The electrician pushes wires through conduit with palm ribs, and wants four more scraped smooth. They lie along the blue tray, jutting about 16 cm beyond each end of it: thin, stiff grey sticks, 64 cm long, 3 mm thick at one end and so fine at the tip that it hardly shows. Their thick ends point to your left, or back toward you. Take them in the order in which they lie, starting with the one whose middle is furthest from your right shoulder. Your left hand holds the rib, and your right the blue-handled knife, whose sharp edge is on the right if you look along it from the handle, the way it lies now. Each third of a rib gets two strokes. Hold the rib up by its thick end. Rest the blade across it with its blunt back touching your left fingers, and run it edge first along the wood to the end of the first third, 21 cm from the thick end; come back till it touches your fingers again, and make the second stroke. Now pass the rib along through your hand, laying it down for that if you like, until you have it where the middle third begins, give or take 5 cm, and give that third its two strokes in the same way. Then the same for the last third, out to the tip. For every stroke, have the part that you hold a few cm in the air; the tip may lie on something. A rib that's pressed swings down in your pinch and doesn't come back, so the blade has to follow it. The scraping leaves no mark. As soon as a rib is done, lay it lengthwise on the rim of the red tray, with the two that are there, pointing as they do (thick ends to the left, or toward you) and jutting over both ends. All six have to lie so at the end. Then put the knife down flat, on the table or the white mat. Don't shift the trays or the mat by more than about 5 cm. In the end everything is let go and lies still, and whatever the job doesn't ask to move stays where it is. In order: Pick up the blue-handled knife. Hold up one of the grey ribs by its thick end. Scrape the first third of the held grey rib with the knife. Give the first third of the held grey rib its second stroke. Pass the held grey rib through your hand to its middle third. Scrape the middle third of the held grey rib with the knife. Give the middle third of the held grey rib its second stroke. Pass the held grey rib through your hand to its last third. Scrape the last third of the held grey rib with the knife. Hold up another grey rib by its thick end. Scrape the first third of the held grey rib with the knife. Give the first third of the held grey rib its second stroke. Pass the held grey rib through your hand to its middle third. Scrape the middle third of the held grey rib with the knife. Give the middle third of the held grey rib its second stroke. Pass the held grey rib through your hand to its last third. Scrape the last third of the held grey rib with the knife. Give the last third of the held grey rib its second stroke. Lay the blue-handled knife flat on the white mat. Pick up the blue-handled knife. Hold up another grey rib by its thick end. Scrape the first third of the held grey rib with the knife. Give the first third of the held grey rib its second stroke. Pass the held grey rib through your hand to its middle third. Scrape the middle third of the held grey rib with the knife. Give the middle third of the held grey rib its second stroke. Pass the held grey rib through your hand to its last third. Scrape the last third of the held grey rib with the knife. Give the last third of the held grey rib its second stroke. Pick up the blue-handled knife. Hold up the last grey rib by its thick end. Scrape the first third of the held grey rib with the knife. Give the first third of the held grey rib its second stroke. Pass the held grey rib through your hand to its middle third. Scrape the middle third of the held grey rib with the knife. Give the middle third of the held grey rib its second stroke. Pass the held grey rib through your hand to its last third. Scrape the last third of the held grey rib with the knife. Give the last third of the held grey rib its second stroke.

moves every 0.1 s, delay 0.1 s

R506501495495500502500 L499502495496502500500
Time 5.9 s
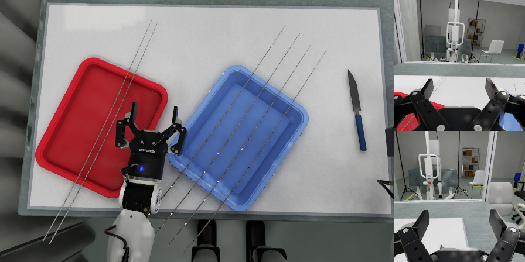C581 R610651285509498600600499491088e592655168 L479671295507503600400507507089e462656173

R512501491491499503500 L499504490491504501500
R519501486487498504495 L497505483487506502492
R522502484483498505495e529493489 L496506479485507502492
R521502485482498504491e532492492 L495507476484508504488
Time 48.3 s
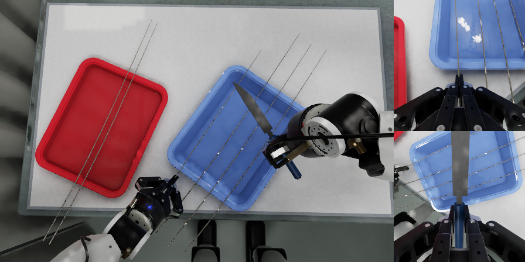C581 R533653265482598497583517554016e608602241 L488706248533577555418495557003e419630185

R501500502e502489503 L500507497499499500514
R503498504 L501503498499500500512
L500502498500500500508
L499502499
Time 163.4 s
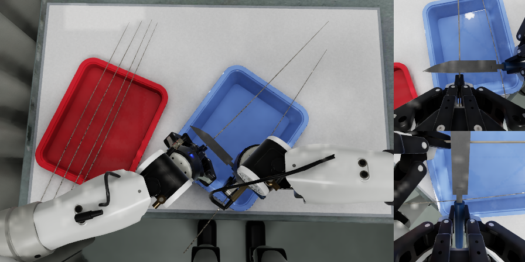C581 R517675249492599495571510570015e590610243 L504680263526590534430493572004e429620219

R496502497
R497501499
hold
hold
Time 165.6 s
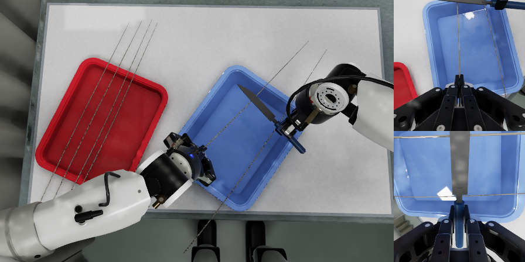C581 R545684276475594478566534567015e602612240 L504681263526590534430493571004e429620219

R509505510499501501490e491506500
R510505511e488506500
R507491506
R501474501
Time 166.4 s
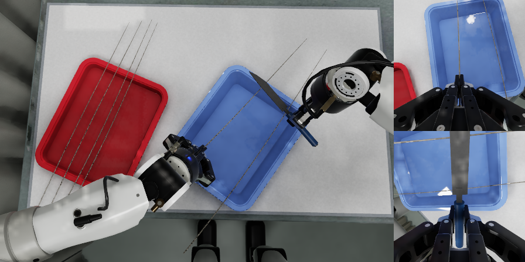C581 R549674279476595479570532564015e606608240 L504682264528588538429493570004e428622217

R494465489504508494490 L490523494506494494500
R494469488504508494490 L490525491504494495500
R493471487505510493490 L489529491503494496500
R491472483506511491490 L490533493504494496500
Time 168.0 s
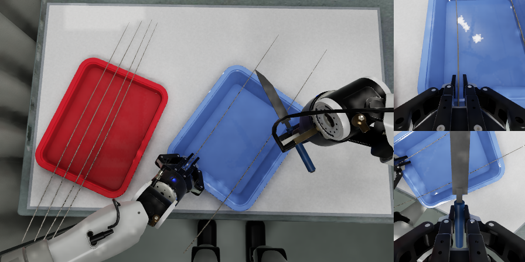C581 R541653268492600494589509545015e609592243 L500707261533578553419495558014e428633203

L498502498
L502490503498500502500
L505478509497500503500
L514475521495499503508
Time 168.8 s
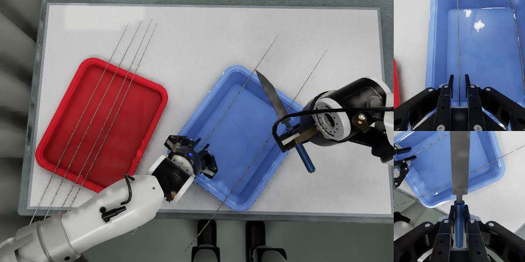C581 R541653268492599494589510545015e609591244 L506700271523588541418495557022e438631217

L525493532492500505500
L524496531493500505500
L520499528494499505500
L518499522495500504500
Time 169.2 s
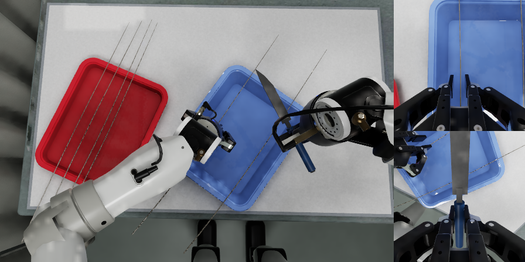C581 R541653268493600494589509545015e609590244 L514699283515594531418494557022e452630228

L515499518495500503500
L511499512497500502500
L509500510498500501500
L507502508497500502500
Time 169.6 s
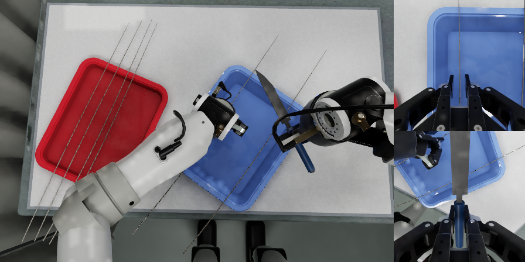C581 R541653268493600494589509545015e609589244 L518699287512596526418495557022e461628233

L507502507
L507501506499500501500
L505501505498500501500
Re500494501 L505501506
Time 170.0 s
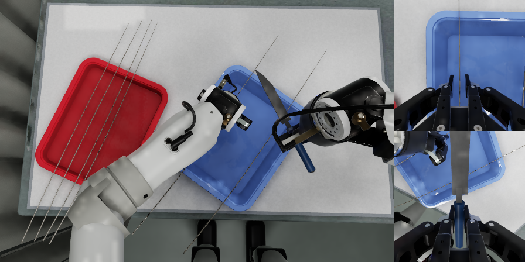C581 R541653268493600494589509545015e609589244 L519700290509597523418494557022e467626235

Re500494501 L505501506499500501500
L505501505
L504500502
L502500501
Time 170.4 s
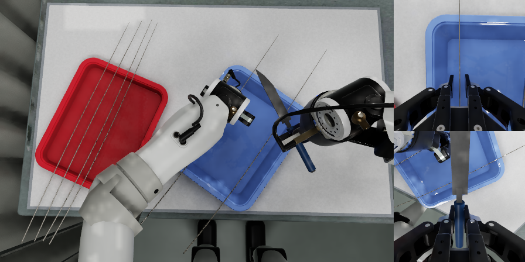C581 R541653268493600494589509545015e609588244 L521701292508597522418494557022e471625237

L501499500
hold
hold
hold
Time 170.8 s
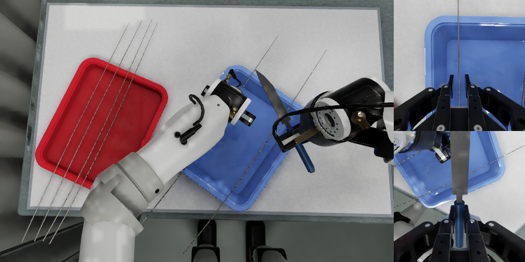C581 R541653268493600494589509545015e609588244 L521701292508597522418494557022e472626237

hold
L500510500
R500500500499499499490 L500520500
R500500500498499499490 L501521498499500500496
R500500500497500499490 L502516498
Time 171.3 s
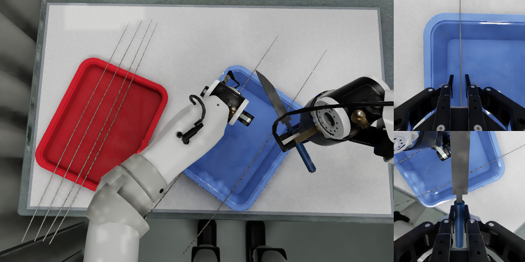C581 R541653268493600493589509545015e609588244 L521705292508597522418494557022e474626236

L502508499499500500479
R500500500498500499490 L502503498499500500480
L501489498500501500491
L500477497501503499500
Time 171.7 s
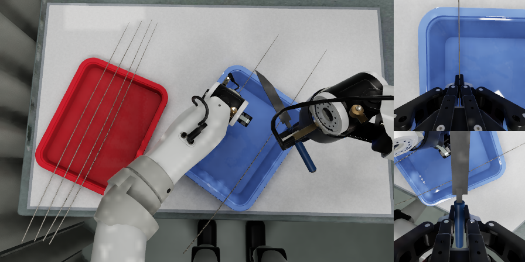C581 R541653268494599491589510545015e608587244 L522707291508598521418495557004e473626236

L496468495503506498500
Re498494501 L493466492504509497500
Re498493501 L493473494504508497497
L492474491504509496497
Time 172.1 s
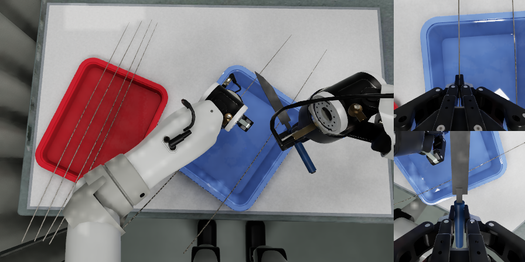C581 R542653268494599490589510545015e607587245 L521696289513596523424495564004e464625236

L493471486505513494497
L490472485505515493497
L490475485505514493497
L491478484504514494497
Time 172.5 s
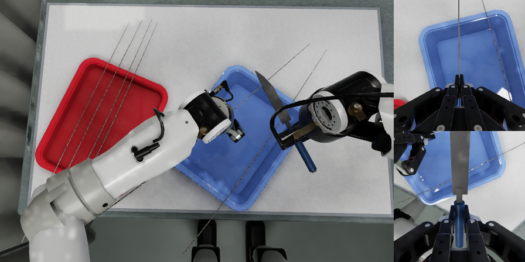C581 R542653268494599490589510545015e607586245 L519685283527593525437497578004e450622234

L491480483504514493497
R489507494 L492483487503511494497
R478515488 L493488490502509496497
R473520483 L497493495501505497497
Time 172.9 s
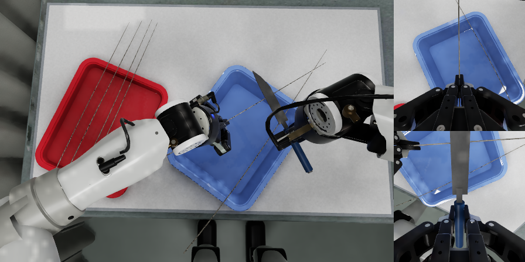C581 R537656267494599491589509544015e604588245 L516677276540589523455498589004e440619230

R475519484 L498497500
R479517487
R483514490
R489509493
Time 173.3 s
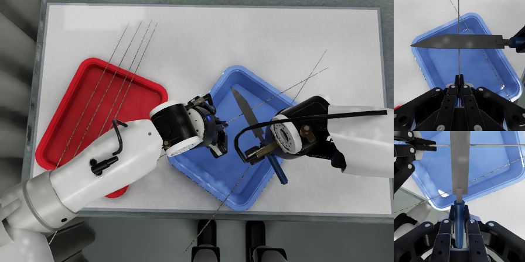C581 R528662262494599490589510545015e597593247 L516676276541588522455498589004e438618229

R492508494
R493508496
R493508495
R494507496
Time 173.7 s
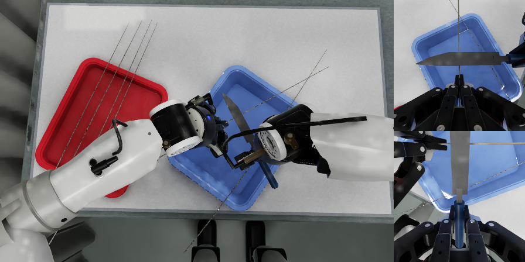C581 R525665260494599490589510545015e594595247 L516676276541588523455498589004e438618229

R495506497e493498501
R496505497e493497501
R496504498
R496505498
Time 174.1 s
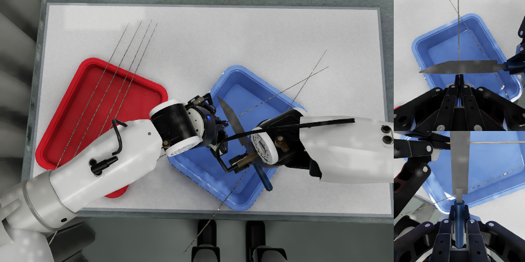C581 R523667259494599490589510545015e592595247 L516676276541588523455498589004e438618229

R497504498
R499502499
hold
hold
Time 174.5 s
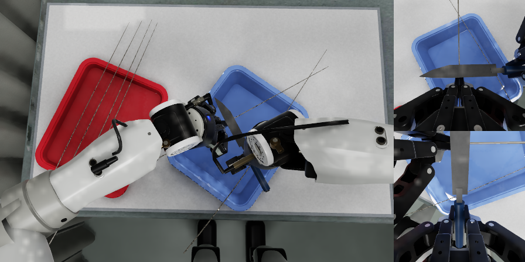C581 R522668259494599490589510545015e590596247 L516676276541588523455498589004e438618229

hold
R501501499499500499490
R501500499498499498490
hold
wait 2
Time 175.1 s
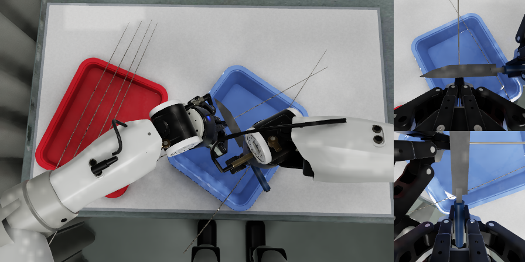C581 R522668258496599489589509545015e590596247 L516676276541588522455498589004e438618229

hold
L502499501500500500509
L504498502
L504498502
L503499501
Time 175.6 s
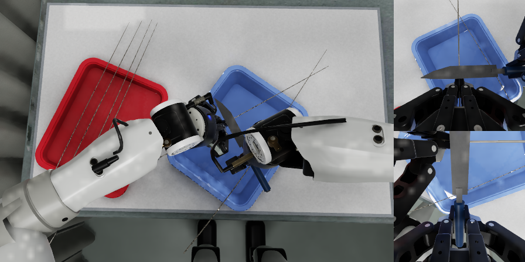C581 R523668258496599488589509545015e590596247 L516676276541588522455498589004e439618230

hold
hold
R507499504
R514497508
R526497514
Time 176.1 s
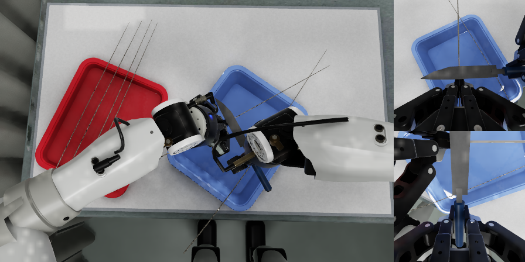C581 R525668259496599488588510546015e592595247 L517676277541588522455498589004e439618230

R533497517
R526498514
R525499514
R530500516
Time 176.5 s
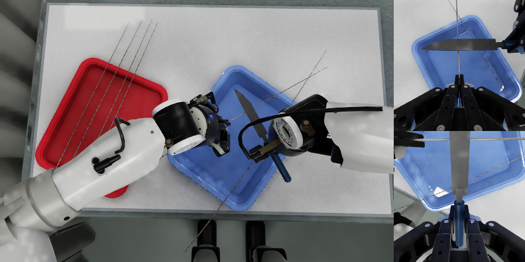C581 R534667264496599488588510546015e599593246 L517676277541588522455498589004e439618230

R536500519500502500490
R535500519
R535501519
R535502518500501501490
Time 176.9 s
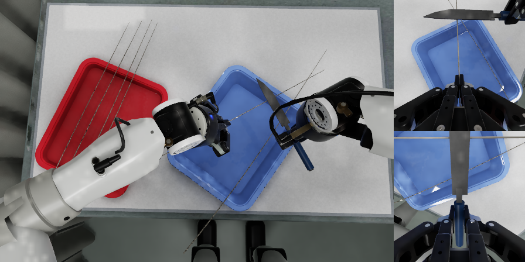C581 R548667271495599487588510546015e608591244 L517676277541588522455498589004e439618230

R524501512
R525503512
R529504515
R536505518500502501490
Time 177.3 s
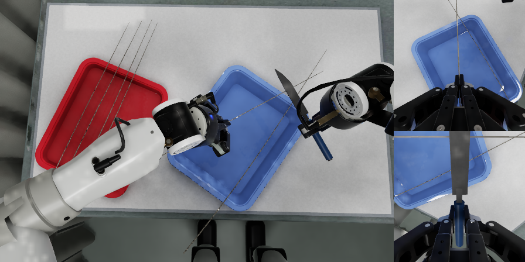C581 R559668276494599487588512546015e613591242 L517676277541588522455498589004e439618230

R523503511e511506494
R524504510
R528504514499500501490
R529504514
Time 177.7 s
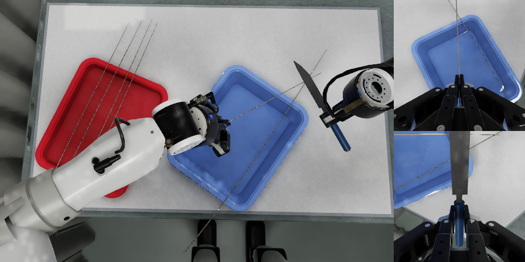C581 R569669281492599486588513546015e617592240 L517676277541588522455498589004e439618230

R523503511
R522502510
R505495502500501500490
R485489492
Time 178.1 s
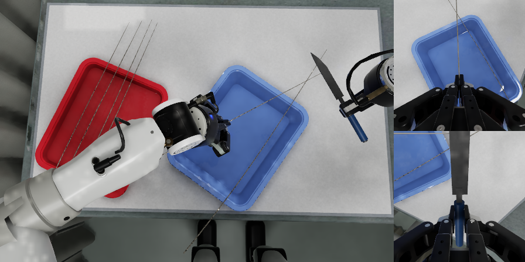C581 R576670284492599486588514545015e618592239 L517676277541588522455498589004e439618230

R471490487
R468494486e496505501
R466497484e494508502
R478500489
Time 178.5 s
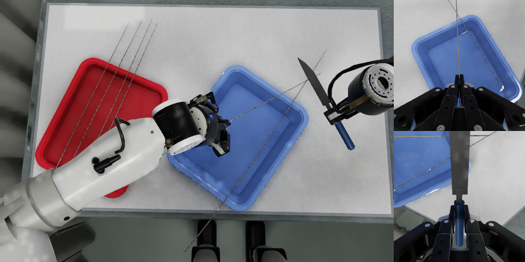C581 R566667279493599486588513545015e617592240 L517676277541588522455498589004e439618230

R478501490
R472501487
R465501483
R478501489
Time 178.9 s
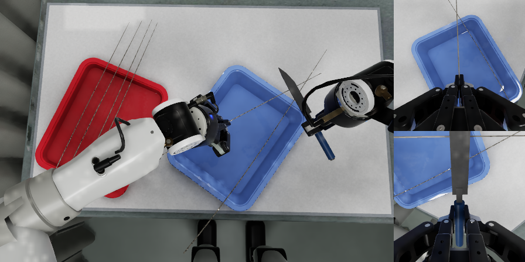C581 R553667273493599486589513545015e612594242 L517676277541588522455498589004e439618230

R477501489
R472502487
R465503483
R477502489
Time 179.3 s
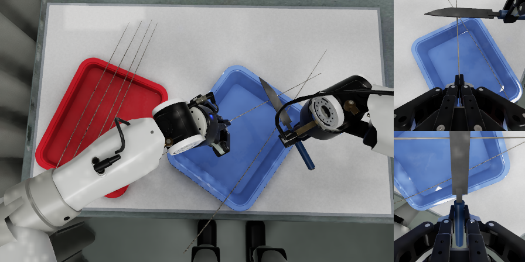C581 R545668269493599486588513545015e608596243 L517676277541588522455498589004e439618230

R477502489
R474503488e485512502
R472503486e484512501
R478503488
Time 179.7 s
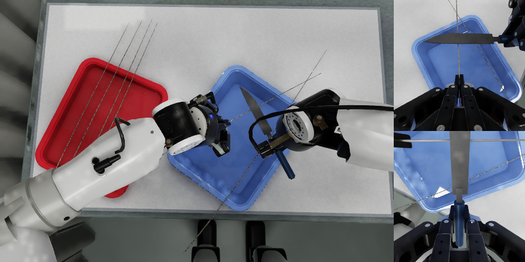C581 R535669264493599486588513545015e601599244 L517676277541588522455498589004e439618230

R486501493
R489501495
R489501496
R489501496
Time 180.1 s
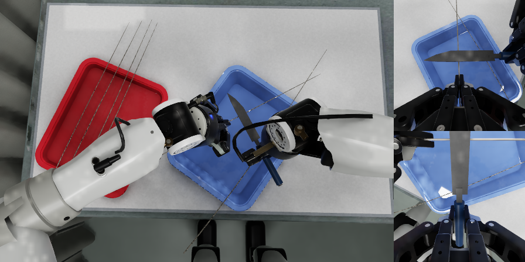C581 R529670261492599486588513545015e597601245 L517676277541588522455498589004e439618230

R491500497
R493500497
R493501497
R493501497
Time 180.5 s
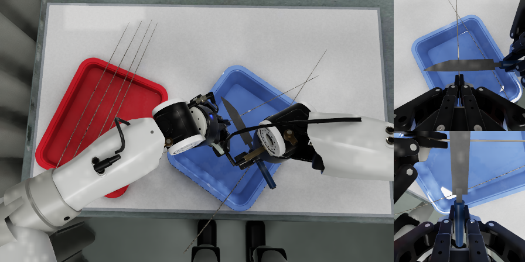C581 R526670260492599486588513545015e594602245 L517676277541588522455498589004e439618230

R493500497
R496500499
R497500500
R498500500
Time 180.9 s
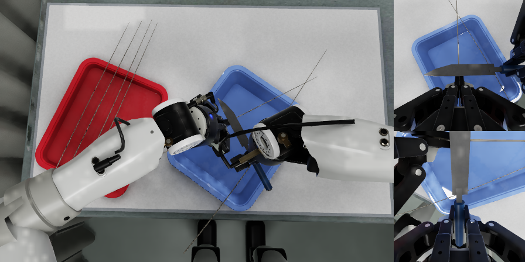C581 R524670259493599486588513545015e594602245 L517676277541588522455498589004e439618230

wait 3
R506501503498500505490
R514502507496500509490
R527505513496501508490
R533508517496501506490
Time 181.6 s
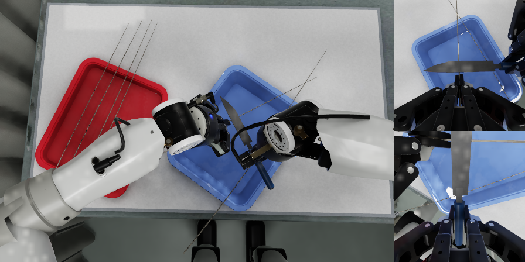C581 R528670261483597481585524546015e599604243 L517676277541588522455498589004e439618230

R526506513497502503490
R526508512498502502490
R529510514498501504490
R535512516498502503490
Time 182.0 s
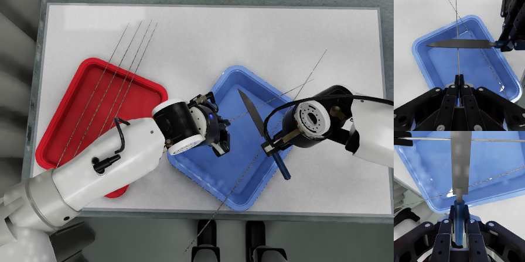C581 R538673266477595478584531545015e607605241 L517676277541588522455498589004e439618230

R535512516498502503490
R534512516498501503490
R535514516498501502490
R522509510e505508494
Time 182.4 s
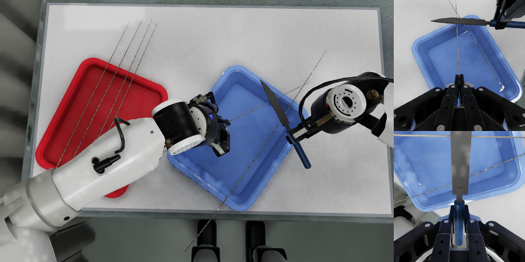C581 R550677271472593476582536544015e612606238 L517676277541588522455498589004e439618230

R522509509498502501490e504509495
R527512512498501503490
R533515515
R522510510499501500490
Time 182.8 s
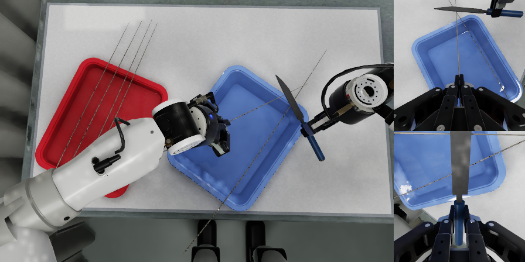C581 R560682276469592474581539543015e613609236 L517676277541588522455498589004e439618230

R520510509499501501490
R525513512499500502490
R525513511
R519509509
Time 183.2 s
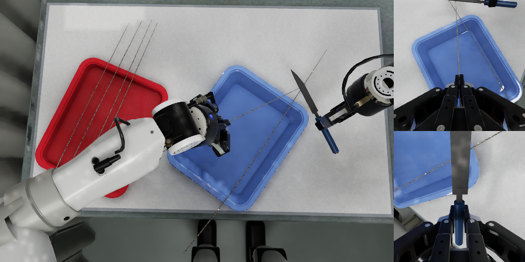C581 R569686280468591473580541543015e611611236 L517676277541588522455498589004e439618230

R519507509
R515493500500502498490
R508478491501504497490
R514480481503505493490 L494501502502498498500
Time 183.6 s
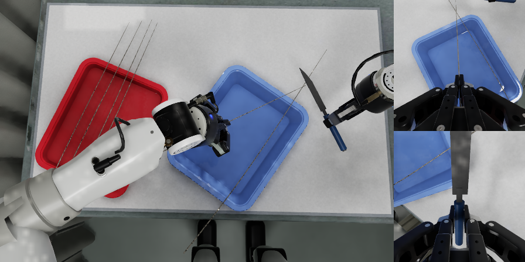C581 R574686281468591473581541541015e611611236 L517676277541588522455498589004e439618230

R519489473503507490490 L488502504503496496500
R518495470502506490490 L484505504502495497500
R517503470502506490490 L479507506503493496500
R517509469503506490490 L474507507504491494500
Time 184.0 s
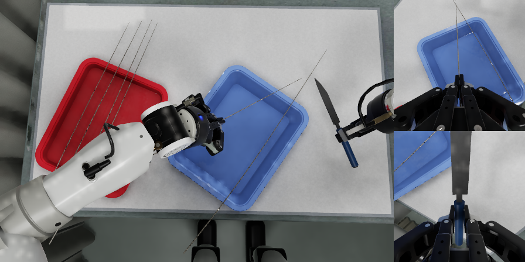C581 R579683270479596480590527534015e628606228 L513676279546584530450497586004e434619226

R517511469502506490490 L470509507503490495500
R516515470501506490490e514508482 L469510508503489496500
R514519471501506491490e510512483 L467511509504489496500
R512519473500506493490 L468511507503490497500
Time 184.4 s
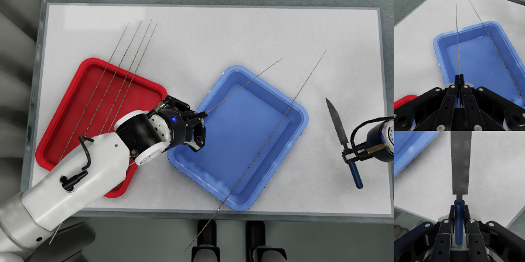C581 R584688260490598484595514528015e633607223 L504679283547579540439497579004e429620220

R511519478500505493490 L466512508502489498500
R511522480500504493490 L464512510503488498500
R509521482500504494490 L466512508503489499500
R506520486500503496490 L467513507502489500500
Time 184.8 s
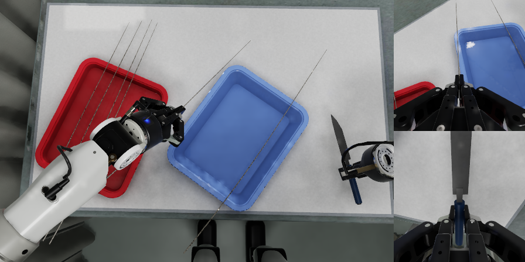C581 R588698251499599485598504520015e635611218 L490683288543574552426496567004e424621213

R504520490500502497490 L466514509502489499500
R504518492500501497490 L467514509502490499500
R503516495 L467516508501489500500
R503514497 L467518508501489500500e501509490
